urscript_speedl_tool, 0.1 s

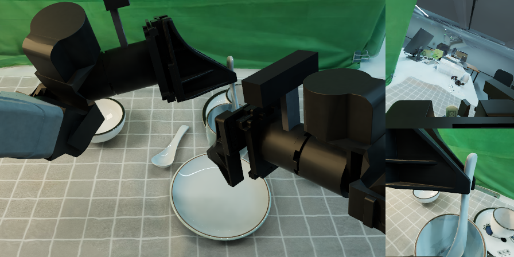R 67 368 315, -58 37 72, 78 -1 63, 67. L 52 270 350, 96 -16 24, 16 -41 -90, 15. Camera 519, 2 73 69, 100 -3 0

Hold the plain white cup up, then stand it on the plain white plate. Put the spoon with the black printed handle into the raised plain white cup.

speedl(in_tool([0.000, 0.000, 0.000, 0.00, 0.00, 0.00]), a=5) # right
rq_move(76) # right
speedl(in_tool([-0.033, -0.008, -0.005, 0.00, 0.00, 0.00]), a=5) # left
rq_move(255) # left
